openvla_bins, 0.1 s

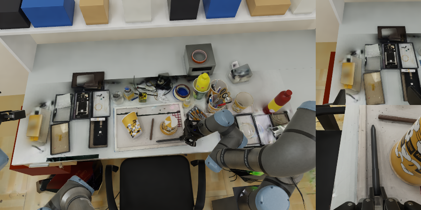R 129 176 1232, -53 40 75, -8 -90 42, 12. L -531 31 843, -6 -9 99, 100 -8 5, 88. Camera 1220, 0 -42 -91

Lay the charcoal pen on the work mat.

128 128 128 128 128 128 81 128 128 128 128 128 128 255
